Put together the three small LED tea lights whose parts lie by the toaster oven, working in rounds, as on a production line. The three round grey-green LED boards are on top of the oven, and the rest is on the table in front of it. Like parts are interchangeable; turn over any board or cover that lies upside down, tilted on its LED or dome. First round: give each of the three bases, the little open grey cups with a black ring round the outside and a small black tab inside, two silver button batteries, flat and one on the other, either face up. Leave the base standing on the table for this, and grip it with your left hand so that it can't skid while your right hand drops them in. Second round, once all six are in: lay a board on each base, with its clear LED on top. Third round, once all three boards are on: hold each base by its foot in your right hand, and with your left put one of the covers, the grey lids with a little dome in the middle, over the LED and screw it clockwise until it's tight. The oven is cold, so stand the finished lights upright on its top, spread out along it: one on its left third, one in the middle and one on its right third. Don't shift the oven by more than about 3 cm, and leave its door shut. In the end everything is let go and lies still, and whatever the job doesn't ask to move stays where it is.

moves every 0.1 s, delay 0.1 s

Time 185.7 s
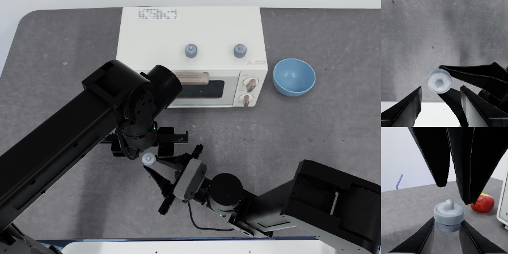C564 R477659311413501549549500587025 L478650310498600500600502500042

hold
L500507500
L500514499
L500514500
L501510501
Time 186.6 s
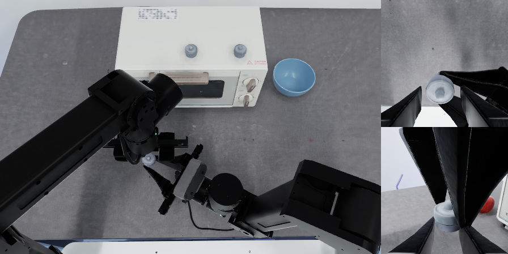C564 R477659311413501549549500587025 L478655310497600500600503500042

L500500500500500500477
L500500500500499500477
L500502500500500500487
L500503500500500500490
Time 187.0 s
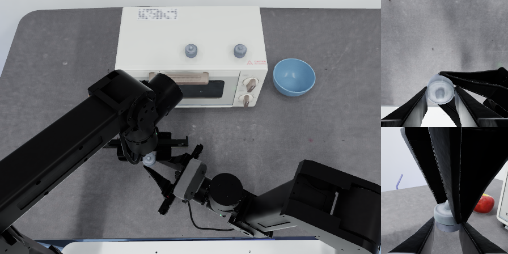C564 R477659311413501549549500587025 L478656310497600500600503500029

L500503500500500500490
R500498500 L500501500500500500490
R500497500 L500500500500515500490
R500497500 L500500500500530500490
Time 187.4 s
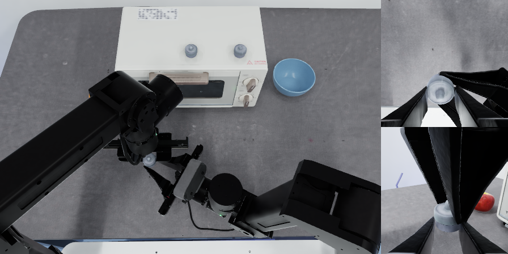C564 R477660311413502549549500587025 L478656310498600500600502498029

R500497500 L500500500500540500490
R500498500 L500501500499543500490
R500498500 L500501500500544500490
R500498500 L500500500500543500490
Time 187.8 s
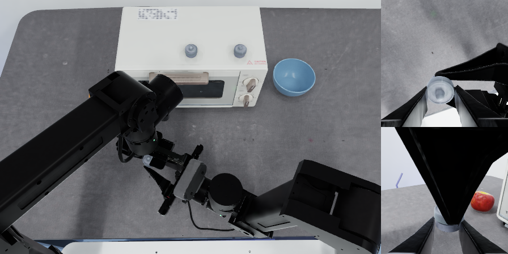C564 R477660311413502550550500587025 L478656311498600501585502448029

R500498500 L500500500500543500490
R500498500 L500501500500543500490
L500501500499544500490
L500501499499544501490
